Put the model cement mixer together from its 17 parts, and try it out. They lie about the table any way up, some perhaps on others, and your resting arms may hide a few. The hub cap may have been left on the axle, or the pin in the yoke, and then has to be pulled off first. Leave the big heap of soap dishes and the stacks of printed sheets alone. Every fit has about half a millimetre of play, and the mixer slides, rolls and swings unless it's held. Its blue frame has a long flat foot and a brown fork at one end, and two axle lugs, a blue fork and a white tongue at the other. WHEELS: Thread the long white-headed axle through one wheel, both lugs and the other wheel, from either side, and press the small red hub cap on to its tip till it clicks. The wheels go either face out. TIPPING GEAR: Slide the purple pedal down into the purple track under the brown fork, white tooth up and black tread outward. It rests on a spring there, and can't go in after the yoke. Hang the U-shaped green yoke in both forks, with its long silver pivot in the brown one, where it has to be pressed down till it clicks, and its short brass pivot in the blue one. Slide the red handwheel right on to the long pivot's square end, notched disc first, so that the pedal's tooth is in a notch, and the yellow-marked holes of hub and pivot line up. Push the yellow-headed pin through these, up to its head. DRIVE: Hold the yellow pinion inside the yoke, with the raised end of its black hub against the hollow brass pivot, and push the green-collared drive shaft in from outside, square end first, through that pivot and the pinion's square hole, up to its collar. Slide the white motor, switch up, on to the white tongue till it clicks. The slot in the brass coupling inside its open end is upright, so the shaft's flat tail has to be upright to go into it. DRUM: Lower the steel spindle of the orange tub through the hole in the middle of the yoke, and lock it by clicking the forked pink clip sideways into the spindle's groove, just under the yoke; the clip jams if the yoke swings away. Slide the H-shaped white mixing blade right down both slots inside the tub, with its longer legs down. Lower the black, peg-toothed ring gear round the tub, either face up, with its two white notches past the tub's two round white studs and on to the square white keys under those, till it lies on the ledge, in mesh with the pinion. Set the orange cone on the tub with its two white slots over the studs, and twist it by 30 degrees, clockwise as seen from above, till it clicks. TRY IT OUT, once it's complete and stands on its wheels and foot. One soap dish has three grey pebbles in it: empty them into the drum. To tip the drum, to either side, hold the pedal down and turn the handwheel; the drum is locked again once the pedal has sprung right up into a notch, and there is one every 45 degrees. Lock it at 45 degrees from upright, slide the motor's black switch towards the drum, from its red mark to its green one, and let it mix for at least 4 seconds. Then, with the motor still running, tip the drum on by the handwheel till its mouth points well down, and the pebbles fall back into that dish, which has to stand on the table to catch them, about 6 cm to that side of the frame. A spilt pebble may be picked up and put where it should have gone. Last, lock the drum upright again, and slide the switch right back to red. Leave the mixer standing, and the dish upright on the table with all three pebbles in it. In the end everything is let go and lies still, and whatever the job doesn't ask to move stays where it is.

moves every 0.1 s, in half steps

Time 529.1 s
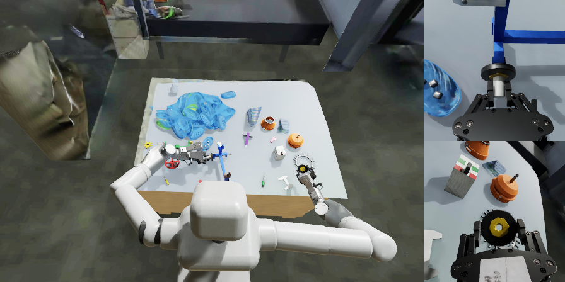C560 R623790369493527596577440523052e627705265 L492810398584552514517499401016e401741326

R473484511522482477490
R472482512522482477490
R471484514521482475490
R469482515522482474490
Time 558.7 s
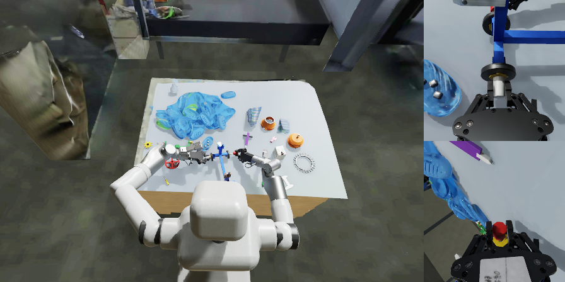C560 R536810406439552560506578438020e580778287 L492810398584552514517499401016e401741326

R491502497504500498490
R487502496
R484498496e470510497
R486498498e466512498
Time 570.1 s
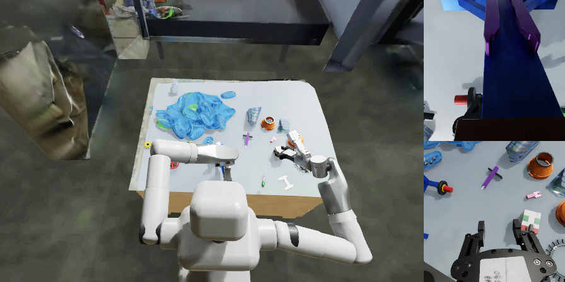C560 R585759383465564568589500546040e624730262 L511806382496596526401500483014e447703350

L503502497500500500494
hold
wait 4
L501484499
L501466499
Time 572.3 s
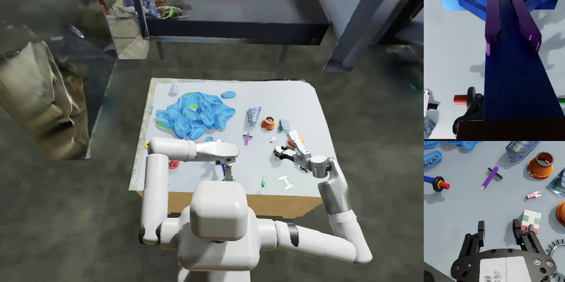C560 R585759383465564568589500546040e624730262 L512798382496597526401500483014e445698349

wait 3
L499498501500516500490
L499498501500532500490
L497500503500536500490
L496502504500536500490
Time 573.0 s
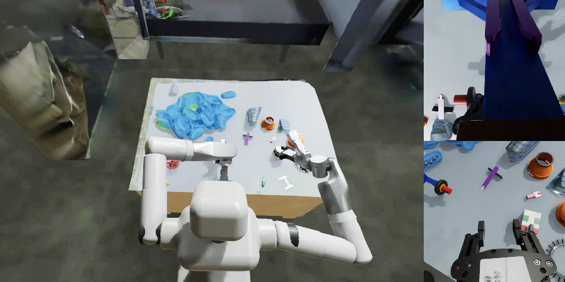C560 R585759383465564568589500546040e624730262 L512798382501597526400500505014e442697349

L496502504500536500490
L493502504500536500490
L493502504500538500490e472506498
L492502506500538500490e470510499
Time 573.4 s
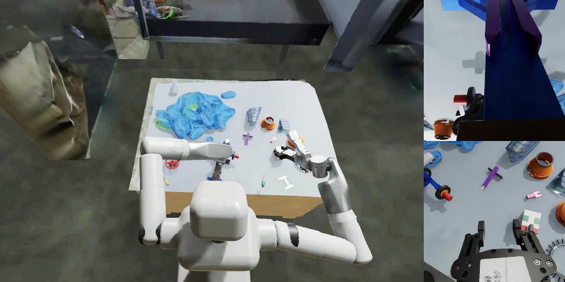C560 R585759383465564568589500546040e624730262 L511798383508596525405500532014e438696348

L496502504499534499490
L499502501499536499490
L493504504500536500490
L490504507500536500490
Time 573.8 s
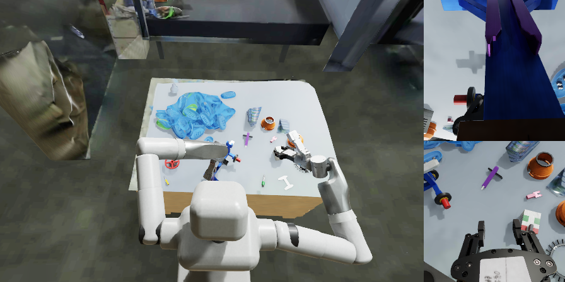C560 R585759383465564568589500546040e624730262 L511798384515596521418500557014e435697348

L492502509500536500490
L492502509500536500490
L493504507500534500490e482514499
L492504506500534500490e482516499
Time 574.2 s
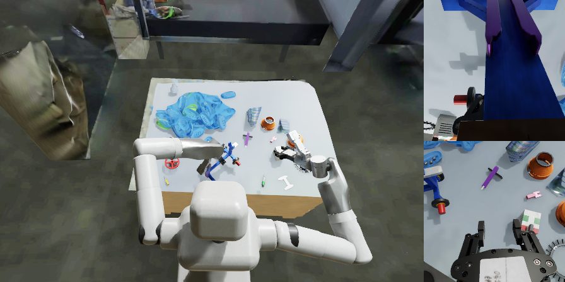C560 R585759383465564568589500546040e624730262 L509798386520596517436499577014e432697348

L496504502499536499490
L497504503499536499490
L496506504499536499490
L493508504500536500490
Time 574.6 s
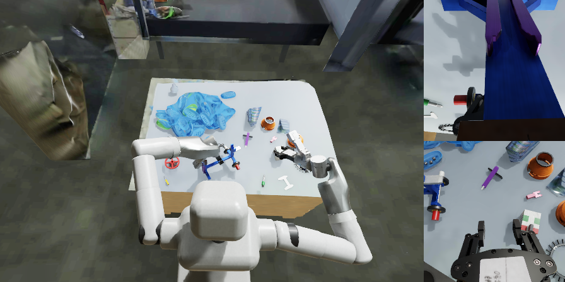C560 R585759383465564568589500546040e624730262 L509799386525596511459500591014e431698348

L492506503500534500490
L496504504500536500490
L496504504499538501490
L496506504501536501490
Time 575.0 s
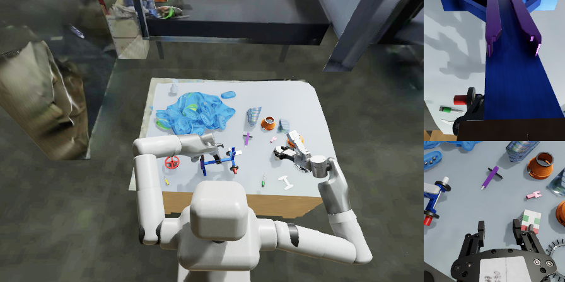C560 R585759383465564568589500546040e624730262 L508800387527596504485500599014e433696348

L496506504501536501490
L497506500499536501490
L499504501500520500490
Le496508502
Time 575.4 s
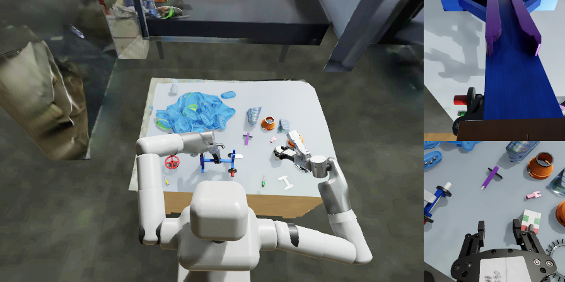C560 R585759383465564568589500546040e624730262 L508800387527596499504500600014e436695348

Le493508502
hold
L501502496
L500502497
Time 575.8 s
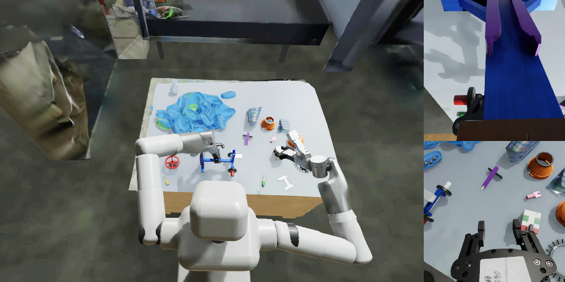C560 R585759383465564568589500546040e624730262 L508801387527596499504499600014e435696348

L500502497
hold
hold
L500510497
L500516497
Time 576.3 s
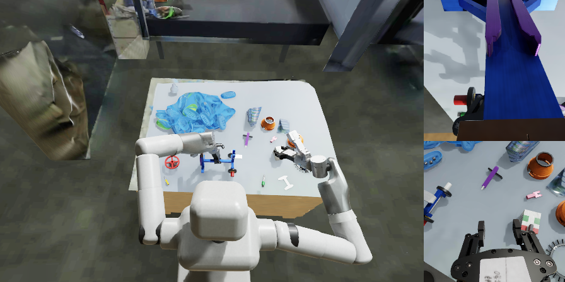C560 R585759383465564568589500546040e624730262 L508802387528596499504500600014e435696348

L499514499
L499514501500502503490
L499516501
L499518499e494526503
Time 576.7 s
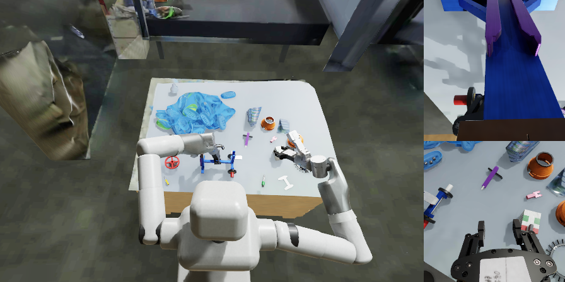C560 R585759383465564568589500546040e624730262 L508804387527596499505500600014e436698348

L499512499e489524503
L503508497
L503508497
L500506500
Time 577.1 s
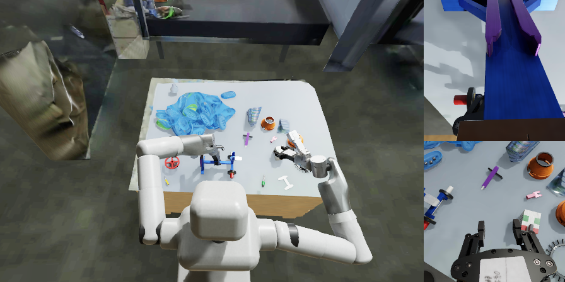C560 R585759383465564568589500546040e624730262 L508806387527596498505500600014e435701349

hold
hold
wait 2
L499500499500500500514
L499498499500500500510
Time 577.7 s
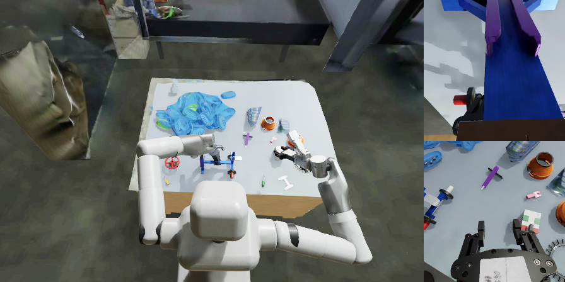C560 R585759383465564568589500546040e624730262 L508806387527596499505500600019e435701349

L499500499500500500508
hold
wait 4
R490512510496514499500 L492474500
R481522520490528499500 L483446500
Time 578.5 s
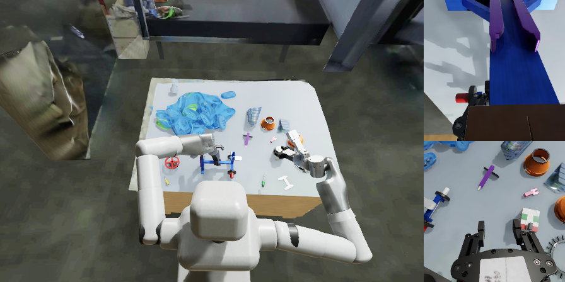C560 R584761384470566569592502538040e625730264 L507803387527596498505500600023e434700348

R463530531490524499492 L483440509496494499500
R459532541493520496492e506486572 L489448514493488496500
R473530532494516495494e490538563 L492464514493488496500
R455526542496514499500e474588572 L493476516491484495500
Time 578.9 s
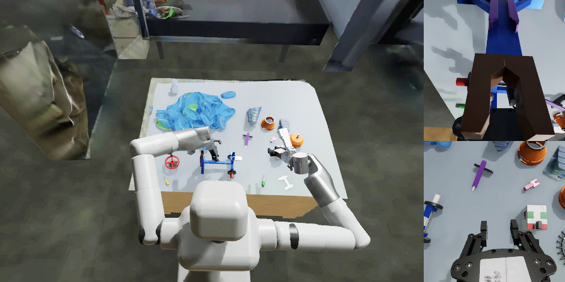C560 R579769390483571568597501524033e625731275 L505794389529596496498505600023e431695347

R449528551496514502500 L496484516489480495500
R446532551497514503500 L496486519487480493500
R451534550497514503500 L495486517486480492500
R449538548494514503500e458542571 L492488517486478492500
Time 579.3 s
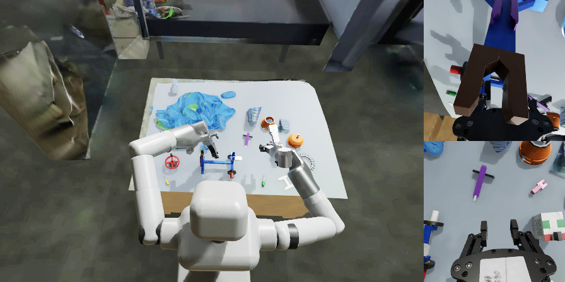C560 R570777399490574567599502512033e616746289 L504791392535593492484515598023e429697347

R452540548496516502500e460528569 L492488517486478492500
R471522531497508500500 L496492510491488495500
R470524529496508502500 L493492510493486496517
R473532540496514499500 L493488510489482495517
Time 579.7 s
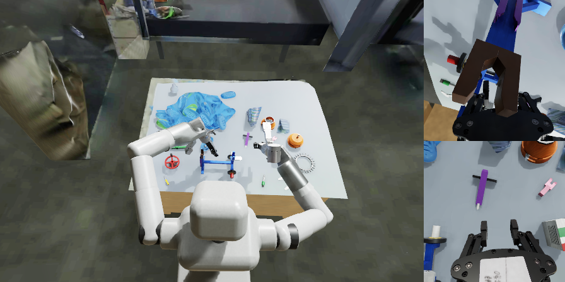C560 R565783406497576565600502503033e609751299 L503789394539591489474523594033e428698347

R453546547494514500500 L488486516487478493512
R458546548494516500500e445518558 L488486516486478492500
R462546549493518502500e444514557 L486488515486480492500
R466546548494518500500 L486488515486480492500
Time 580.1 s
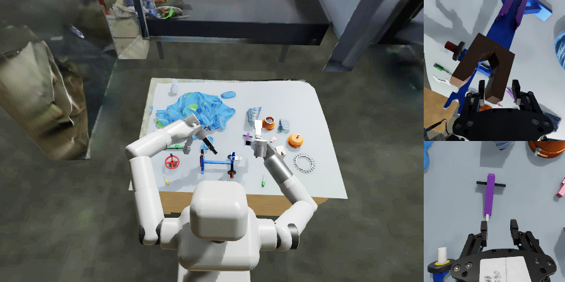C560 R558793416505579562600501491033e598756310 L500786397546588487462533586040e426700347

R472548548493524499500 L483486515483476492500
R476554546490528499500 L481482518481472491500
R481534532493518502500 L485488513487480493500
R490512513497506500500 L482488513487480493500
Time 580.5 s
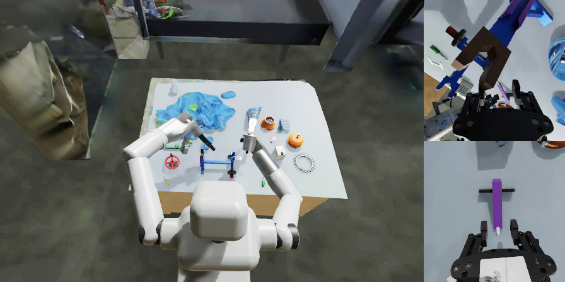C560 R554802423513582556597500477033e586758318 L497783400553584485451544575040e423702346

R500498506 L479484513481472491500
R499496504 L469480518480468489500
R499498501 L468480516480468489500
L468480516480468489500e480494492
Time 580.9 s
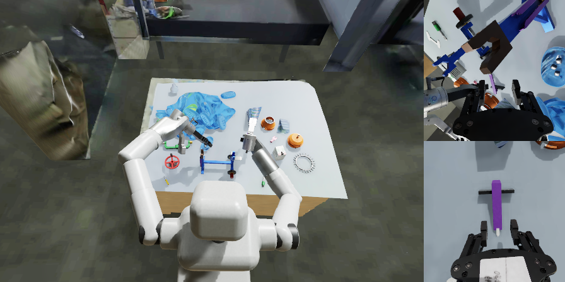C560 R554802423514582556597500476033e586758319 L492779403562577486441558555040e418704345

L466482515480468489500e483490492
Re509490505 L458484515480468492500
Re509488505 L458484515479468491500
R502494504 L461482512480470489500
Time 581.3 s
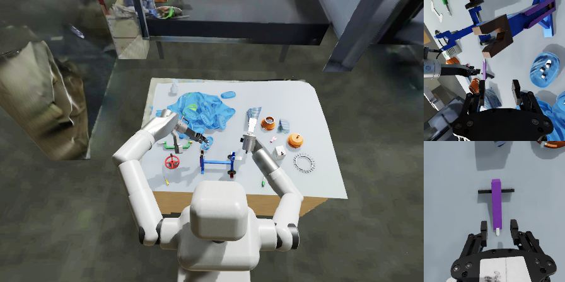C560 R554802423514582556597500476033e587757319 L485775406571570490435570532040e413703343

R500494503 L462484511480470489500
L461484510480468489500e476482485
L459486505479468491500e477476484
L456488506481472496500
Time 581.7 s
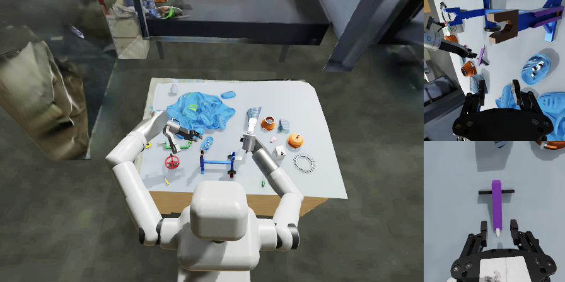C560 R554802423514582556597500476033e587757319 L478772408578563497437578506040e408701340

L463488504486478495500
L473490502489482495500
L483496500493490496500
Re509490505 L486496500494492497500e484506491
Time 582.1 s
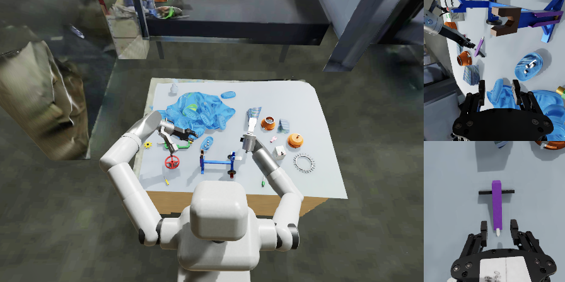C560 R554801423514582556597500476033e587756320 L473770408579561501440579494040e405699337

Re509488505 L489494500493490496500
L487494499493490496500
L487496499494490497500
L486494503494490497500
